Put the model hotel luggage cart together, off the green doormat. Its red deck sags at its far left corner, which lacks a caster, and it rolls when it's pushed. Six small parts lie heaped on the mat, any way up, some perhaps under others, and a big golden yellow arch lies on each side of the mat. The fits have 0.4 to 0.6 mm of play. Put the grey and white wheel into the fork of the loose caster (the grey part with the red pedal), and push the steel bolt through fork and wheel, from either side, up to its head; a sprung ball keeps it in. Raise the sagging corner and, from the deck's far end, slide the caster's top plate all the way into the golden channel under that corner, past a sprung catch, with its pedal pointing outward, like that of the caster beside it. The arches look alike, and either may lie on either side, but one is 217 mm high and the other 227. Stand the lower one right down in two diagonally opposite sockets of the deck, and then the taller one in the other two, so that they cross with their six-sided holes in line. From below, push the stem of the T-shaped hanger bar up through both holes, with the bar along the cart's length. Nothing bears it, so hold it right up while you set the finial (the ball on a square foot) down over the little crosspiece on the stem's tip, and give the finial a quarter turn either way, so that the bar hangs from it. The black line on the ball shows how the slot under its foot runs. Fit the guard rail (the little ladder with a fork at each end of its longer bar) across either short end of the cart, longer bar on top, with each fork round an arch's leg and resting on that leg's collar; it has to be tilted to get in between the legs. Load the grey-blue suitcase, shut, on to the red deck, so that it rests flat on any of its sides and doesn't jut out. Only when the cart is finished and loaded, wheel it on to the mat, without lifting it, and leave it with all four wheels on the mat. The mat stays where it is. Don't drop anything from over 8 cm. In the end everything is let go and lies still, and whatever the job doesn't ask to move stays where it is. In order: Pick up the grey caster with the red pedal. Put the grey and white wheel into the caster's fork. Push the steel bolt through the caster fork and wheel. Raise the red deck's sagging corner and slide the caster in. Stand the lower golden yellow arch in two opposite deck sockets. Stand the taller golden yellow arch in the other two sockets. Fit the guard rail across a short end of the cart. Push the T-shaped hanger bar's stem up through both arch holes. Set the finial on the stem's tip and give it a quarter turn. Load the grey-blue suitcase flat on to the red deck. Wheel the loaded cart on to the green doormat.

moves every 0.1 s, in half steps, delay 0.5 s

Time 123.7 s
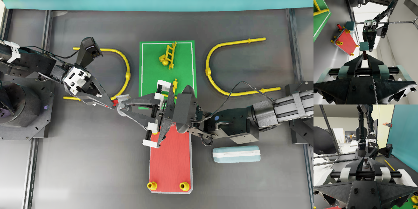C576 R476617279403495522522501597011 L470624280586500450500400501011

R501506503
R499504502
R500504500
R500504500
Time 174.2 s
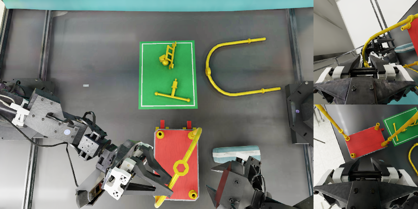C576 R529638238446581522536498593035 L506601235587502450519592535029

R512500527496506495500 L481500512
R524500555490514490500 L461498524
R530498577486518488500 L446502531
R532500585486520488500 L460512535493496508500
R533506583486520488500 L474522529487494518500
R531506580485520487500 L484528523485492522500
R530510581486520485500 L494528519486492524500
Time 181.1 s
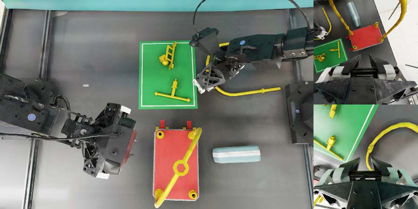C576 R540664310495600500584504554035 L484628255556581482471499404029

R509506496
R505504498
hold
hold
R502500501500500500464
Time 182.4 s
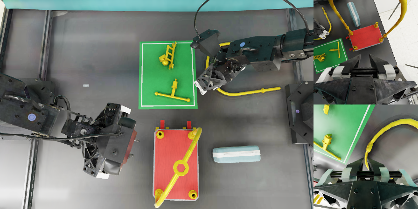C576 R541666309497600499584503554007 L484628255556581482471499404029

hold
R500466500
R498430499501500503494
R490400490507498516494
R480388482513496530494
R477394468517492539494
R483408461515490543494
R483416456514490545494
R482418458513492546494
R481420457510492547494
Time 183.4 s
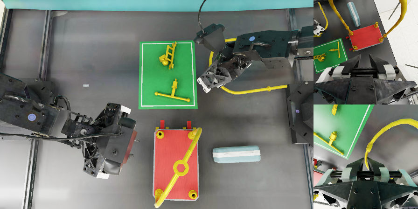C576 R541653307491600501583507555007 L484628255556581482471499404029

R480420454507490548494
R480422454506490547494
R481422452504490546494
R481422448501488547494
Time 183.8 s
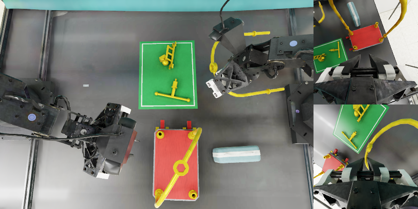C576 R539640301469595508578520559007 L484628255556581482471499404029

R479422447498488547494
R479420444497486546494
R478420442495484545494
R477422439491484543494
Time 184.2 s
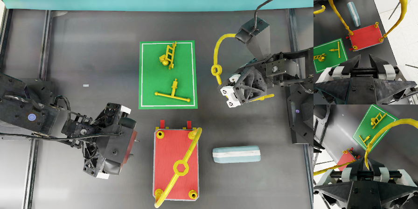C576 R537627293444582509567538563007 L484628255556581482471499404029

R477422434489484544494
R478424430485482542494
R480426426486478540494
R476428424483476539494
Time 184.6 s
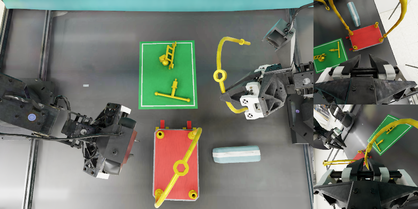C576 R534612282421562502548558566007 L484628255556581482471499404029

R477432423479476537494
R476438417475474532494
R477442415474472529494
R476446413478470527494
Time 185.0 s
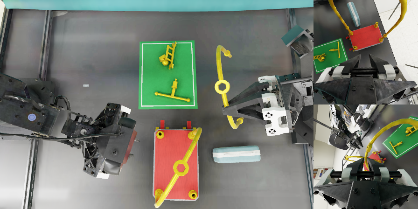C576 R531601273410543491528572564007 L484628255556581482471499404029

R476446413481468526494
R481456436485478519494
R473466439485480514494
R463474435484480512494
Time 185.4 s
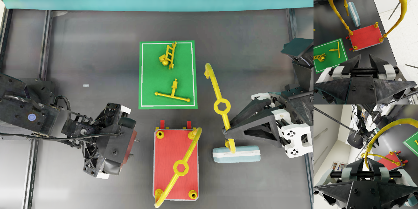C576 R528591258406520473503585552007 L484628255556581482471499404029

R466478442487482511494
R464482454492488509494
R461484464496494507494
R459486470499498506494
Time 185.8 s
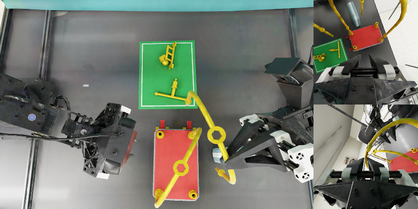C576 R525586247409508458488590542007 L484628255556581482471499404029

R465484476499498506494
R474482481498498508494
R482488487498498508494
R490492490499498506494
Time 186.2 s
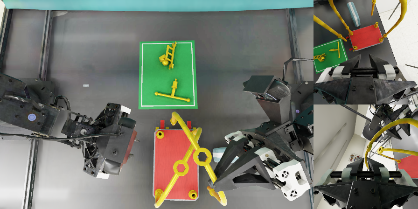C576 R519587239413504452484592536007 L484628255556581482471499404029

R493494489499498506494
R492496491501498507494
R493502492
R495502493
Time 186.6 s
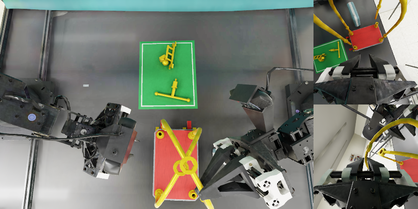C576 R515588237413503452484592536007 L484628255556581482471499404029

R496502495
R496496495
R498494496
R498494496
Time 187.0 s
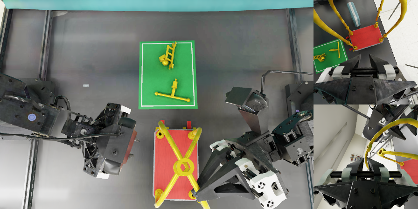C576 R514589236413502451482592535007 L484628255556581482471499404029

R498494496
R498494496
R499494497
R499496497
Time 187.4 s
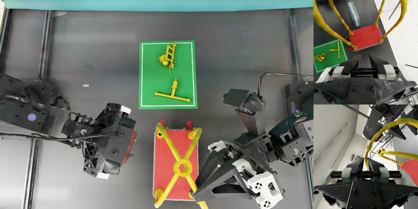C576 R513590236413502451482592535007 L484628255556581482471499404029

R499494497
R499496497
R499496497
R498496499
R498494499
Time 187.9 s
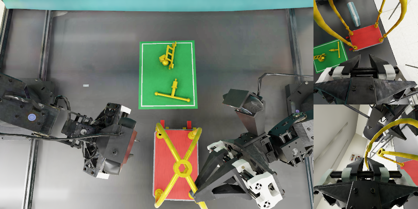C576 R513590236413501451481592535007 L484628255556581482471499404029

R498494499
R500496500
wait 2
R503502499
R504504498
R504506498
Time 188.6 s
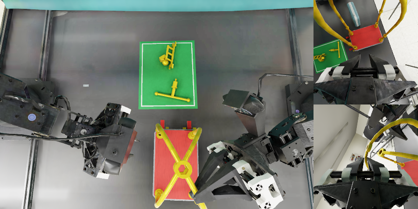C576 R513590235413501451481592535007 L484628255556581482471499404029

R503510499
R503512499
R502510501
R503510502
R503510502
R503510502
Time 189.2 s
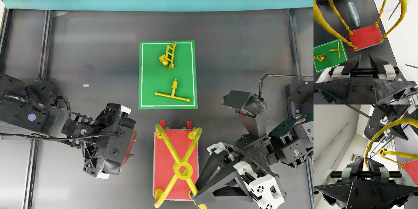C576 R513589235413500450479591535007 L484628255556581482471499404029

R503510502
R502508501
R502506501
hold
hold
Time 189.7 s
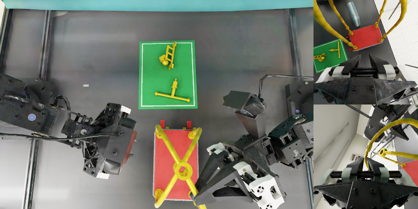C576 R513589235413500450480591535007 L484628255556581482471499404029

hold
hold
R498500503498500499494
R497500505
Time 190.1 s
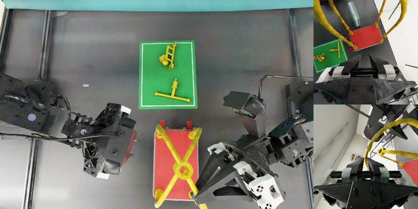C576 R514590235413500450480591535007 L484628255556581482471499404029

R496502507
R497504505
R496504507
R496502507
R496502507
R496502507
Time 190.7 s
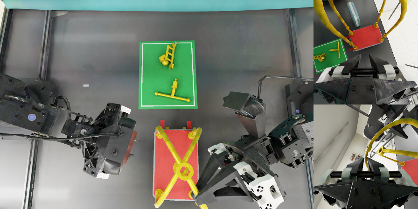C576 R514590234414500450480592535007 L484628255556581482471499404029

R496500507
R496502507
R498502503
hold
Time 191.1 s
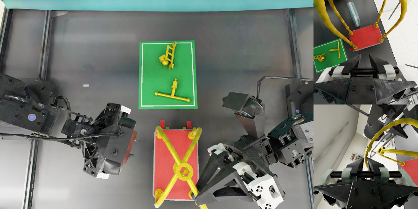C576 R514591234414500450480592534007 L484628255556581482471499404029

hold
hold
R500504500
R500506500
R500508500
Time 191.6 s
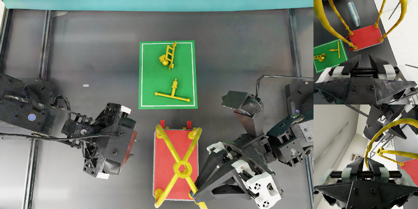C576 R513591235413500450481592534007 L484628255556581482471499404029

R500508500
R500508500
R500508500
R500510500
R501510498
R500506500
R501506498
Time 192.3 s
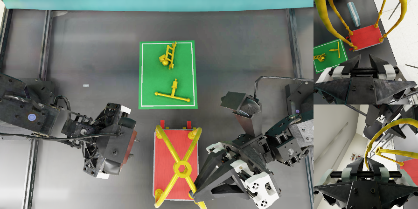C576 R513593235413500450481592534007 L484628255556581482471499404029

R501504498
hold
hold
R500508500
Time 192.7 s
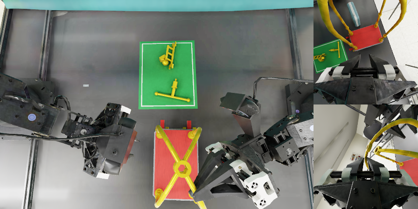C576 R513593235413500450480592534007 L484628255556581482471499404029

R500514500
R500516500
R503516499
R503516499
R500516500
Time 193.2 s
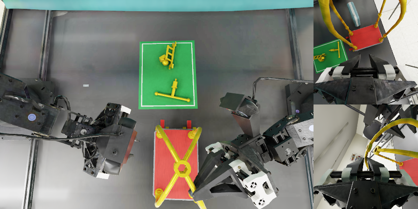C576 R513594235413500450480592535007 L484628255556581482471499404029

R501508498
hold
hold
hold
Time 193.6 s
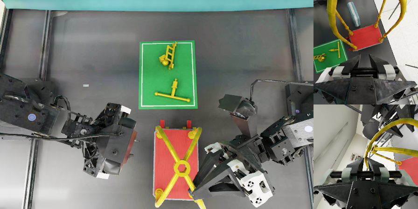C576 R513597235413500450481592535007 L484628255556581482471499404029

hold
hold
R501502498501500498524
R501502498501500498524
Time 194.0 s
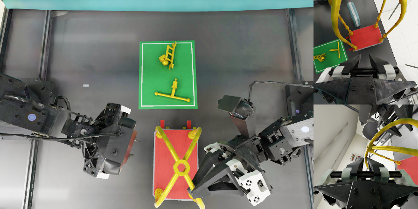C576 R513598235413500451481592534007 L484628255556581482471499404029

R501502498499500497518
hold
hold
hold
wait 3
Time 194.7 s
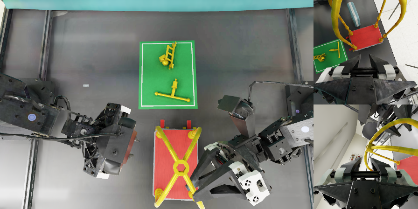C576 R513599235413501451481592535029 L484628255556581482471499404029

hold
hold
hold
hold
hold
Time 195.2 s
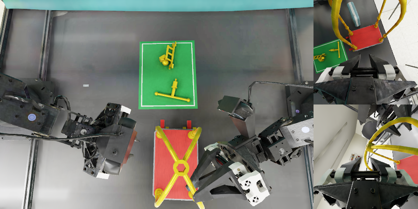C576 R513599235413501451482592535029 L484628255556581482471499404029

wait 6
R525498517
R552498530
R548500529
R537516544508502498500
R530534561516504495500
R528540564519504495500
R519546568521504491500
R513552570527504490500
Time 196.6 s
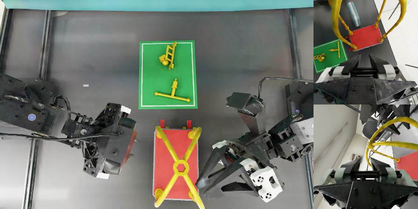C576 R520597238413500450481592534029 L484628255556581482471499404029

R508556576529506489500
R504542553520504493500
R503542552520504493495
R501548558522504490495
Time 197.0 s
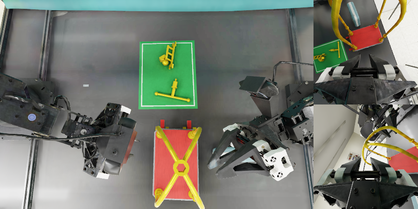C576 R525602247413506451483589542029 L484628255556581482471499404029

R501556574525506489500
R501546556518504489500
R502548554518504489500
R501552558522502490500
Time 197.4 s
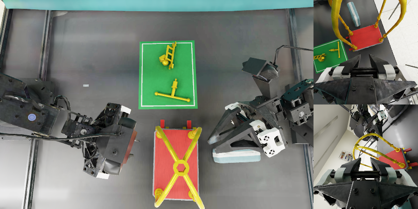C576 R526608257412515455487583554029 L484628255556581482471499404029

R497558574527506490500
R498544556518506492500
R495542553517504491500
R493548561519502490500
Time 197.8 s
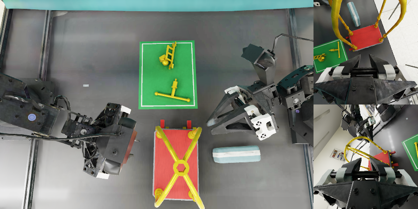C576 R526614267412525459491576565025 L484628255556581482471499404029

R492552576527504490500
R492534558517506494500
R489534556517506494494
R487542564521504491494
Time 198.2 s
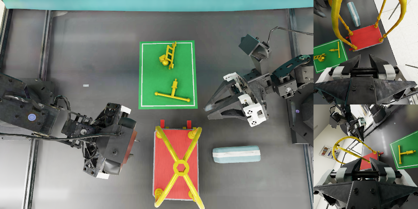C576 R526620276412533464495568574025 L484628255556581482471499404029

R485548579526506491500
R489534560517506494500
R488534558517506494500
R484540565520504493500
